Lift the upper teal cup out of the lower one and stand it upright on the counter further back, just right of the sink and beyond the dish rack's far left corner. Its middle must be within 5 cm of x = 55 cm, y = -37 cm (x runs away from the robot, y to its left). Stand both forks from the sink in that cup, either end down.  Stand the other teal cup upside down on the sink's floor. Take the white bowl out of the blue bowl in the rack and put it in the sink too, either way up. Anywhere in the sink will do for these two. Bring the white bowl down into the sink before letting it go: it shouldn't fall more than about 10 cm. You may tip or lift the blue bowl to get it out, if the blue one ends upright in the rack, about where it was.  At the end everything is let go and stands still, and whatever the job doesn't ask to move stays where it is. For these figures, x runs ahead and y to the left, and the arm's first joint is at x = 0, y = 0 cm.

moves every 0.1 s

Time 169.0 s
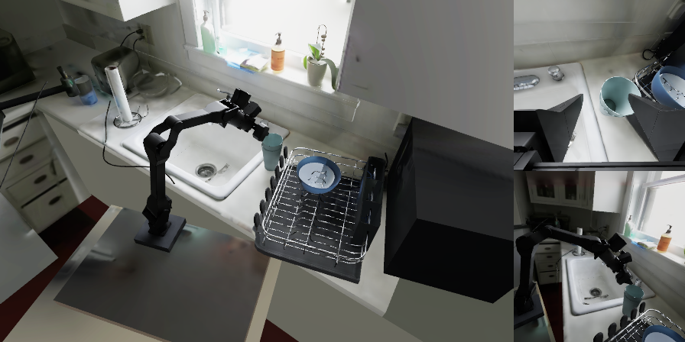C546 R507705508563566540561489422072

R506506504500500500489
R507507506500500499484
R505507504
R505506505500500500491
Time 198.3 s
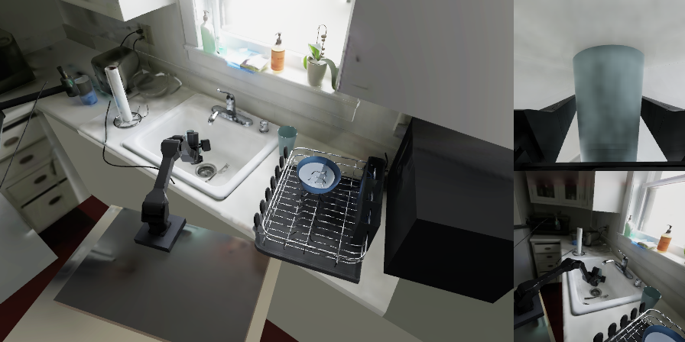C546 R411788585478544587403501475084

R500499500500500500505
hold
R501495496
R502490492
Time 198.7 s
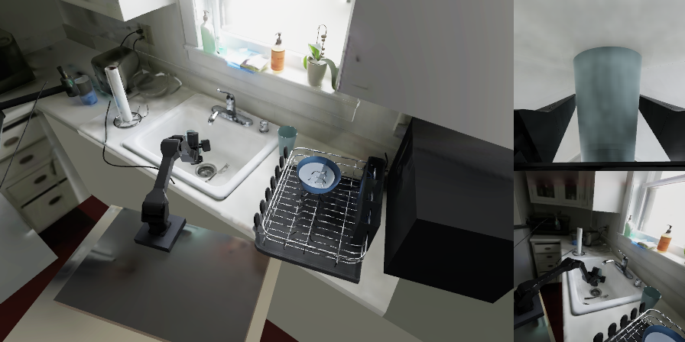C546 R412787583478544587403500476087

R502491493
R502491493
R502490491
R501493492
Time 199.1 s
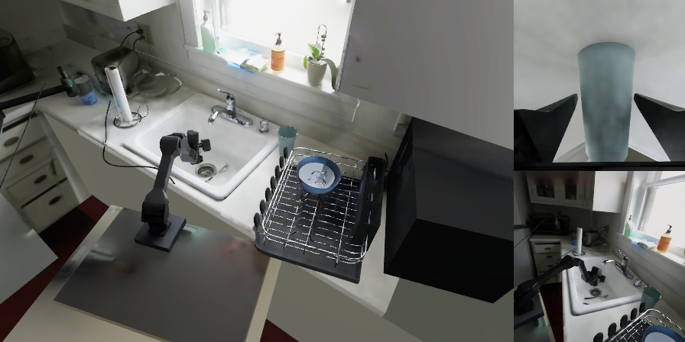C546 R413784580478544587403500476087

R502492492
R502492490
R502493492
R503493492
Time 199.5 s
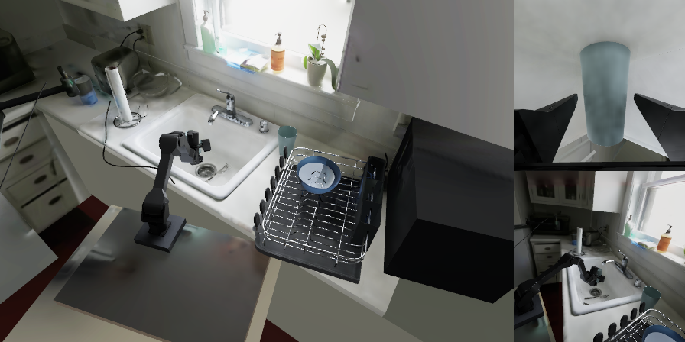C546 R413781577478544587403500476087

R502491490
R501493492
R500497496
hold
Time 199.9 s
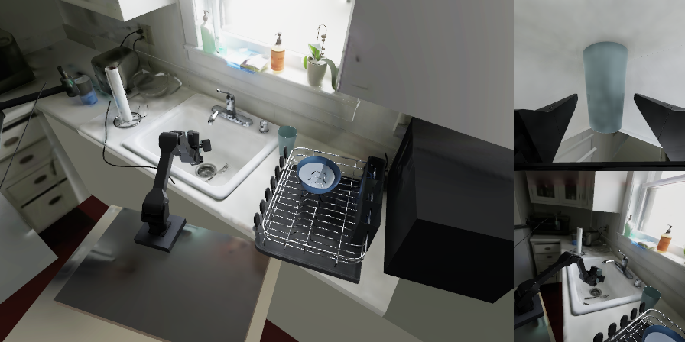C546 R414779574478544587403500476087

hold
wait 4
R500500500500499499500
R502502499499498496500
R503502498498497493500
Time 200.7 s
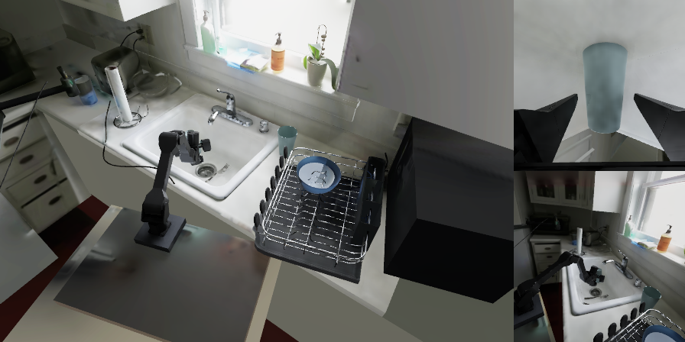C546 R414779574478545587404503474087

R504503497497496489500
R506504495496495486500
R507506493495493484500
R507506491494491483500
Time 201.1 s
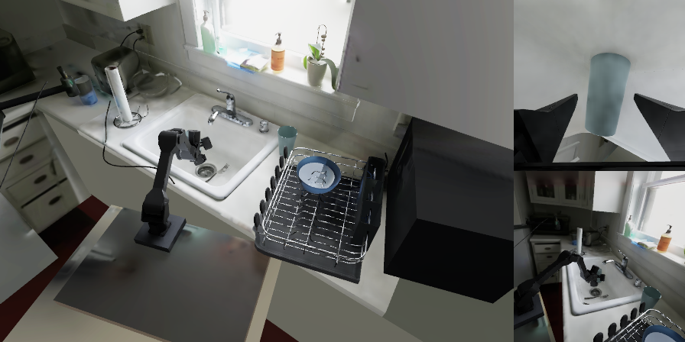C546 R416781571479554582409520464087

R507506489493489481500
R507505488493488480500
R508504487493487480500
R507504484492485480500
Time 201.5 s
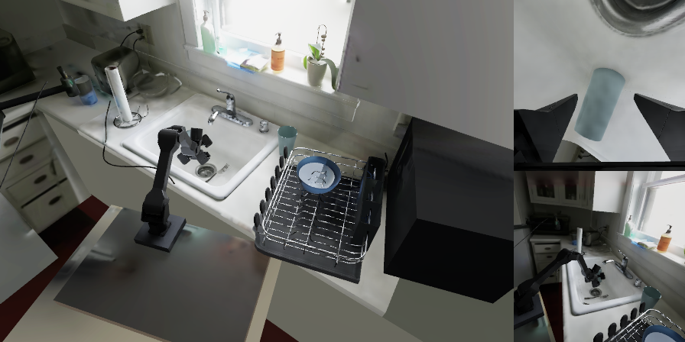C546 R419783566481567572425538445087

R508503483492484481500
R508502482492483482500
R506502481492483483500
R505501481493483485500
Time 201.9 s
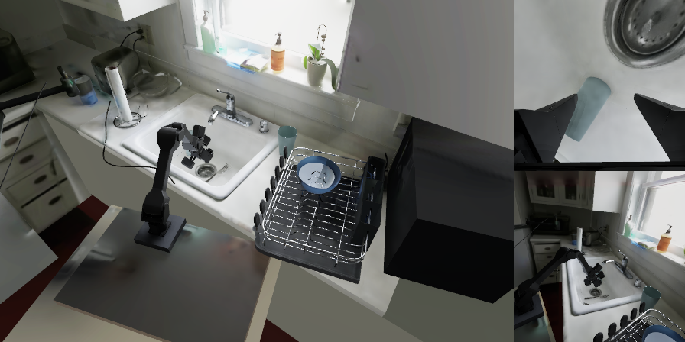C546 R421784558482578559451545425087

R505500482493484487500
R504499483494485489500
R504497485495487491500
R502498487496489493500
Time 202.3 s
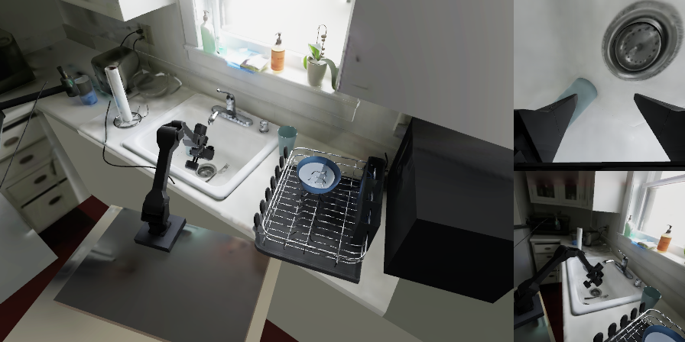C546 R423783552482585549474544414087

R502500490496492495500
R501500494498495497500
R501499498
hold
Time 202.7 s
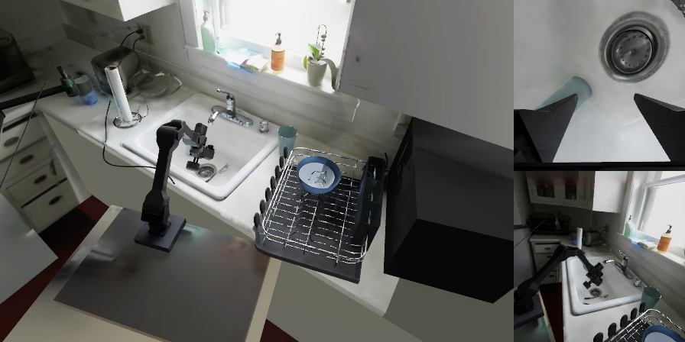C546 R423783550482587546481543412087

hold
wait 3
R503502496498499498500
R511507485493496495500
R521513468486492491500
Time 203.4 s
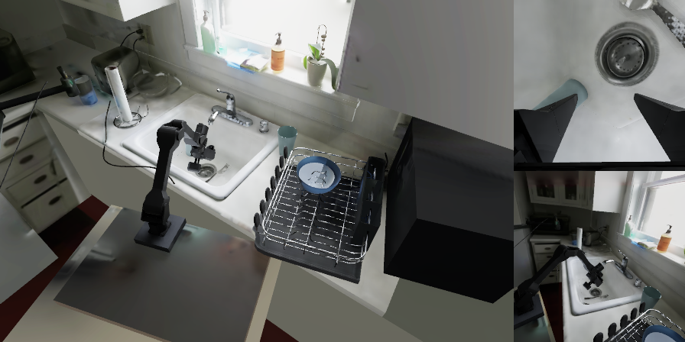C546 R426784546484590540486538408087

R529515453481488488500
R531513441477484488500
R529509434474481491500
R525504433473480494500
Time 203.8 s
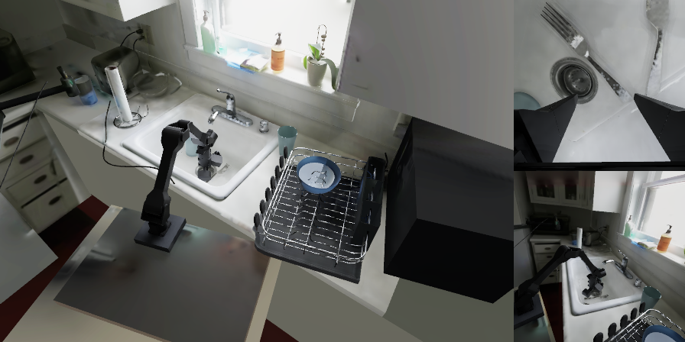C546 R438788522491599506513507401087

R520498440476481497500
R514495453481485500500
R508495471489491501500
R503498488495496500500
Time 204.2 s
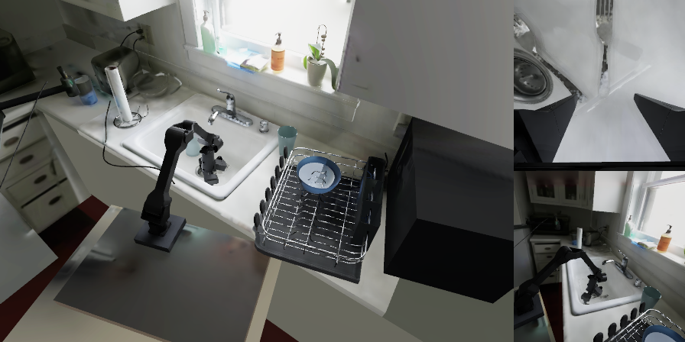C546 R443786506493598483531486406087

R501500497
hold
hold
hold
hold
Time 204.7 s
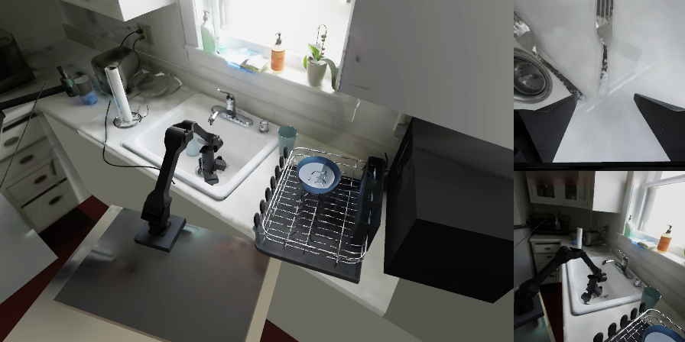C546 R443786506493598483531486406087

R500507499500500500475
R500512499500500500475
R500512497500500500489
R501511498500500500487
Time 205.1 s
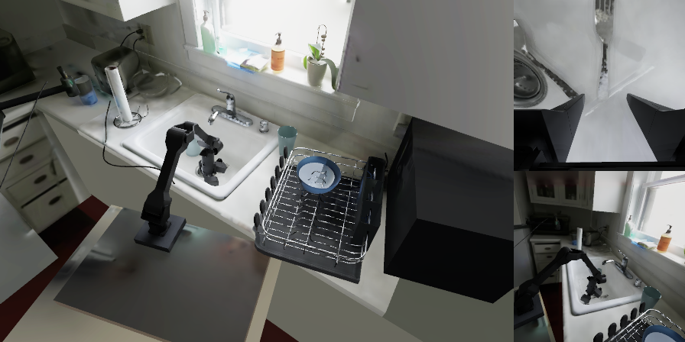C546 R443789506493598483531485406057

R501513498500500500475
R500511499500501500489
R500512498
R500513498500500500488
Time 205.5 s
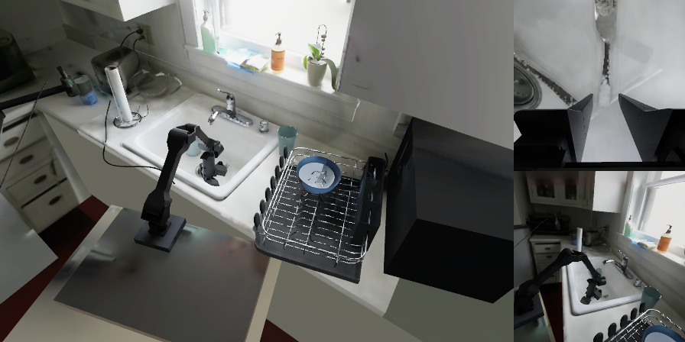C546 R443793505493598483531486406038

R499512498500500500491
R500508499
R499506499
R501505500
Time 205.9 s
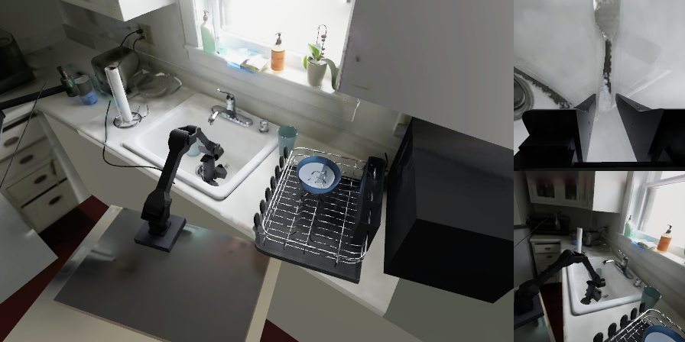C546 R443797505493598483531486406029

R500505500
R500504500
R500505500
R500504500500500500494
R500503500500500501495
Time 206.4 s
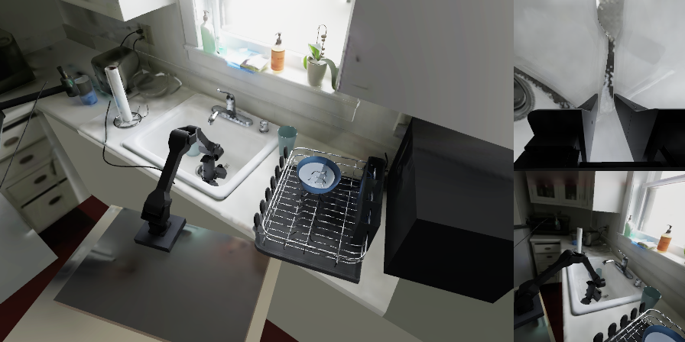C546 R442798505493598484531487406022

R500504499499500501494
R501503497
R501504497499500499492
R501503497499500499494
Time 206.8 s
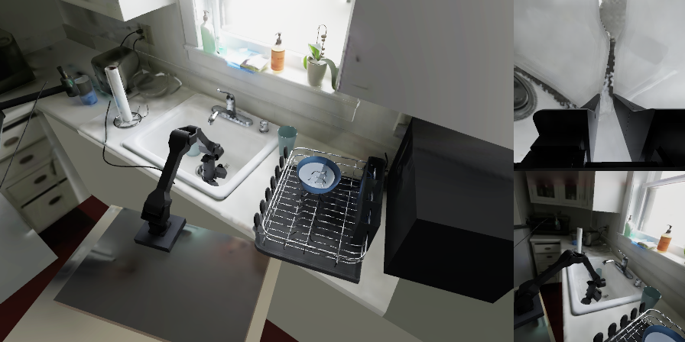C546 R442798506492598484531487406018

R500503496499500500483
R500504497499500500484
R501504496499500500485
R500503497499500500486
R500503496499500500486
R500497496
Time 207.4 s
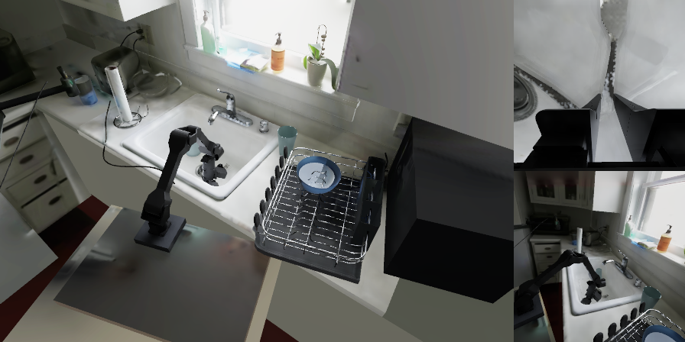C546 R443798506492598484531487406015

R500492496
R500490498
R501487501
R501486502
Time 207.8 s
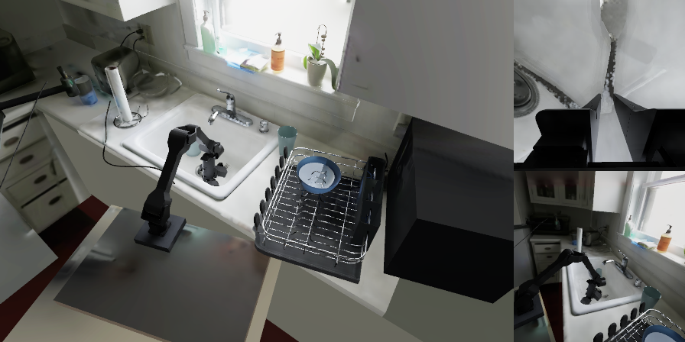C546 R443794505493598483531486406015

R501486501
R500487501
R500486501
R500487500
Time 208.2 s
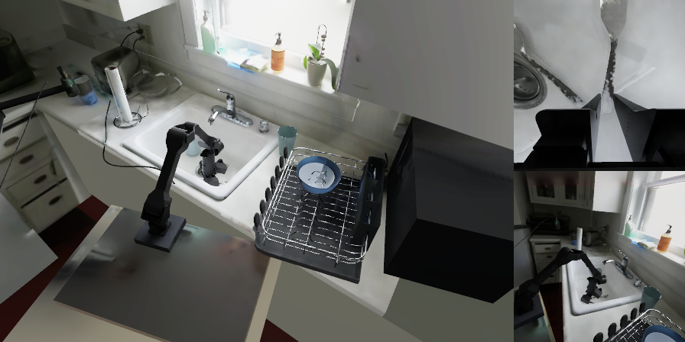C546 R443789506493598483531486406015

R500492501
R500497500
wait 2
R502498505502502499490
R508494517507506498490
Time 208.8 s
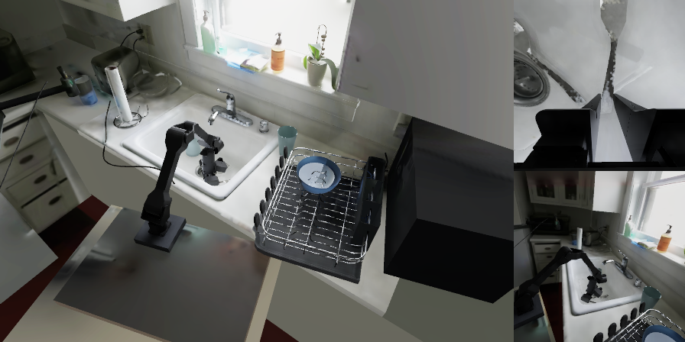C546 R444787507493599485529487405015

R515487534516512497490
R523476550524518496490
R530462562531523497490
R536447568535525498490
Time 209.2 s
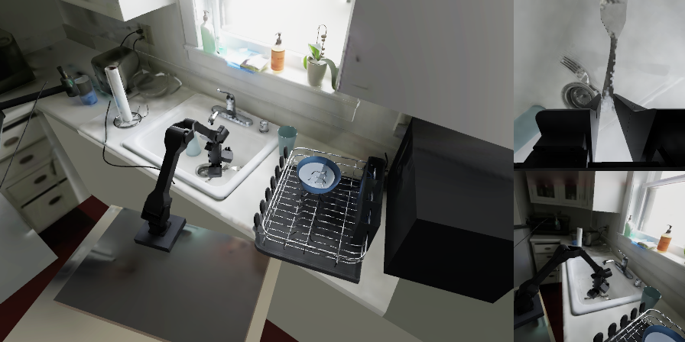C546 R453777527499598520503520402015

R540430570540525500490
R541414566543524502490
R540400557544521504490
R537390545544517505490
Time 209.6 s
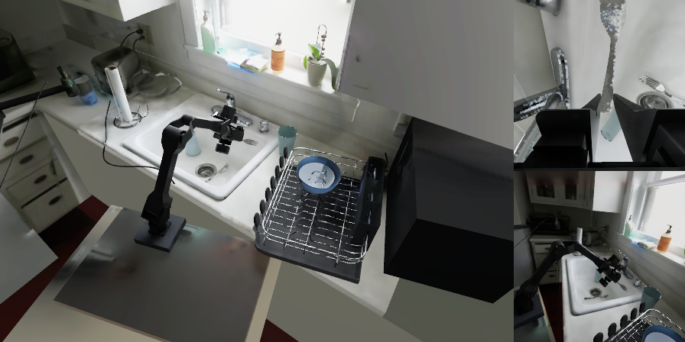C546 R470743553512571570473570434015

R531387532542513506490
R524391519539509506490
R517401508534505505490
R511415500528502503490
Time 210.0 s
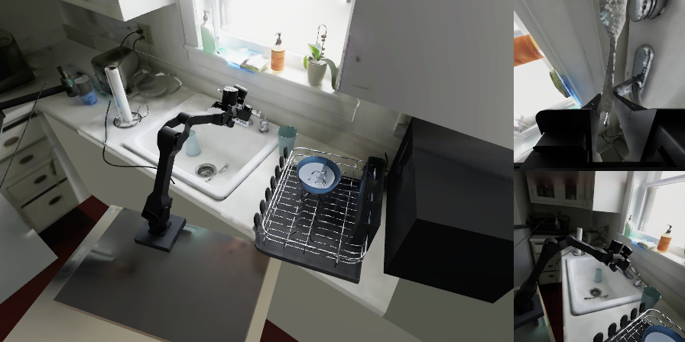C546 R480702562519528594461590481015

R506436496520500502490
R503462497512499501490
R501485499505499501490
R499498500
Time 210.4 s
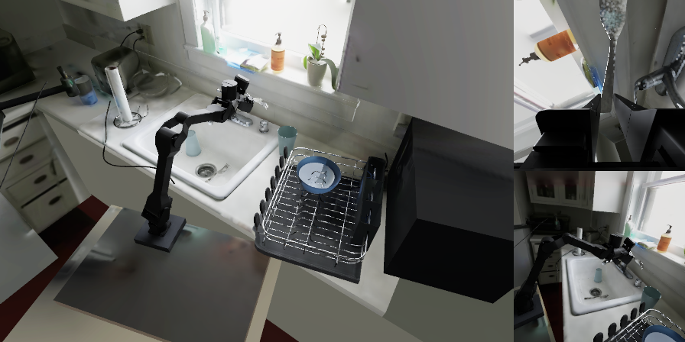C546 R481688561518514597459591495015

hold
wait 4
R503500499500501501490
R509498498501504504490
R519496494503507509490
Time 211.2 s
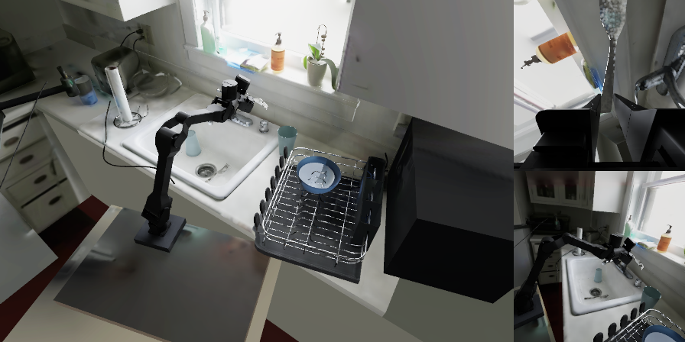C546 R483688561521514597456590497015

R529495490505511513490
R536494487507513516490
R541491484509516519490
R544490481511517521490
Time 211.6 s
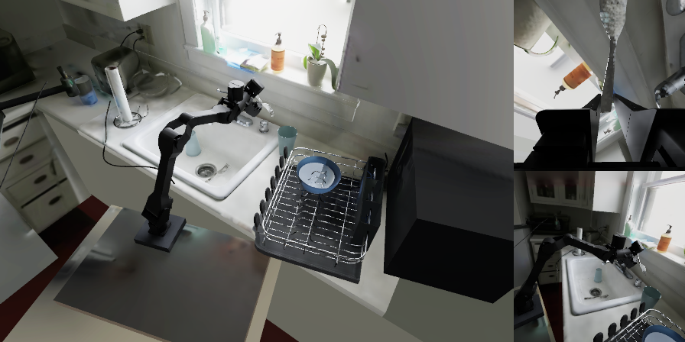C546 R498685555537511592438576516015

R546490478513517522490
R546491475514517522490
R545490473515517520490
R542490473516517519490
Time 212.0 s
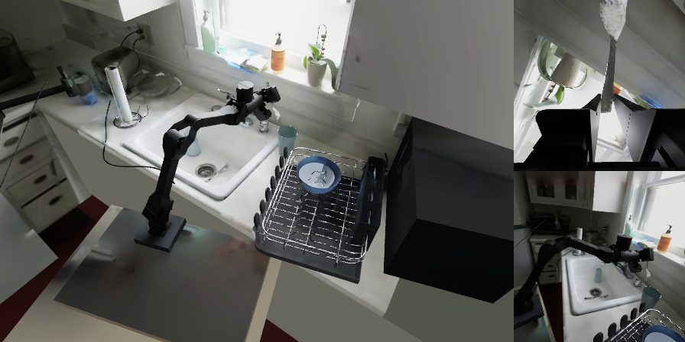C546 R517681545557508582427550546015

R539492473516515517490
R534492475515513515490
R527494478513511512490
R519495483510508508490
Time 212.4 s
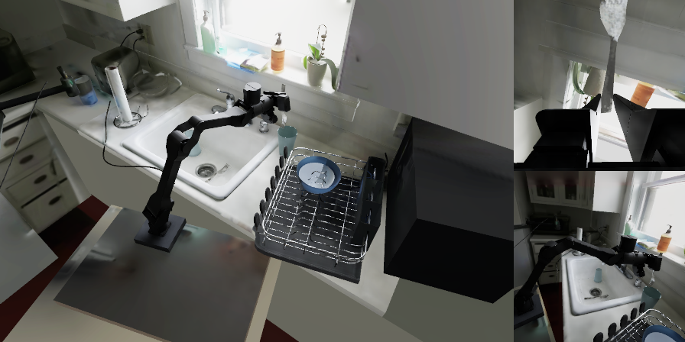C546 R529678536570505571430525567015

R511499491506505505490
R505499497502502502490
hold
hold
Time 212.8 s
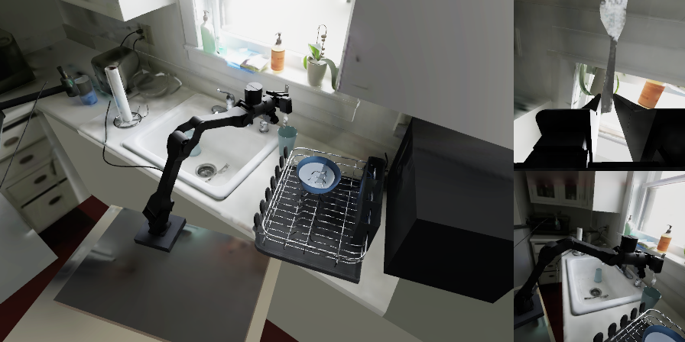C546 R531677534572505569432521570015

hold
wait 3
R501508501
R504528503500501499490
R506553505499502498490
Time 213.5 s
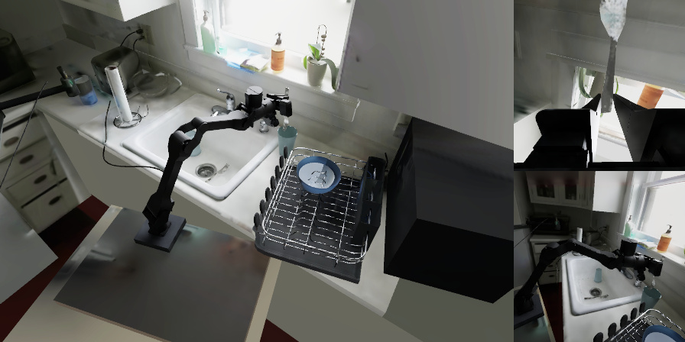C546 R532684535573504569432522570015

R504570504498503497490
R501573500497503497490
R498560496498503497490
R496537496
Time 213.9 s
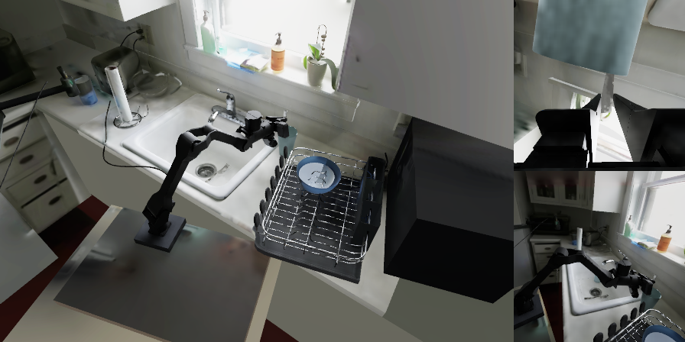C546 R532710535575503566436527572015

R498516497
R500503499
hold
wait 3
R499499500500500500516
